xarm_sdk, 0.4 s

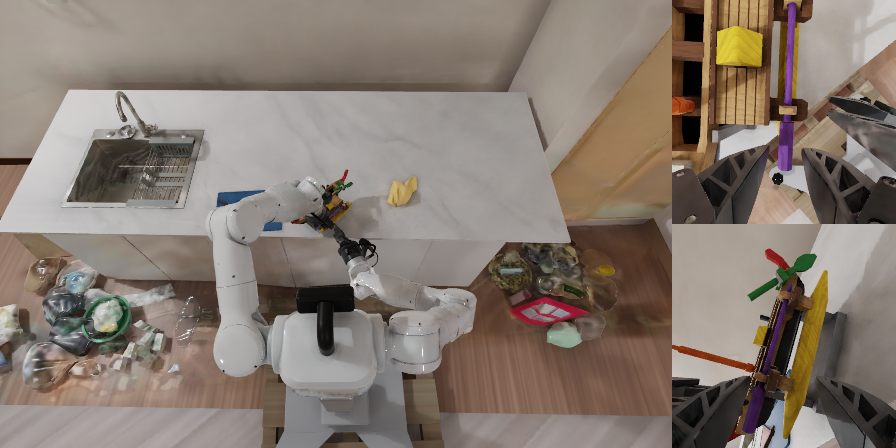R 492 -27 94, 92 39 -7, 6 -33 -94, 49. L 497 36 122, 14 -14 -98, -69 -73 1, 25. Camera -182 -29 1351, 48 1 -88, -2 -100 -2
right.set_servo_cartesian([492.1, -27.0, 94.0, -94.5, -19.3, -65.4])
right.set_gripper_position(548)
left.set_servo_cartesian([497.1, 36.3, 122.4, 179.7, -11.3, -43.3])
left.set_gripper_position(279)

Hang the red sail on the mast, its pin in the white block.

right.set_servo_cartesian([482.3, -15.0, 111.5, -95.3, -36.1, -68.6])
right.set_gripper_position(560)
left.set_servo_cartesian([482.6, 55.8, 152.7, 179.6, -12.7, -42.9])
left.set_gripper_position(502)
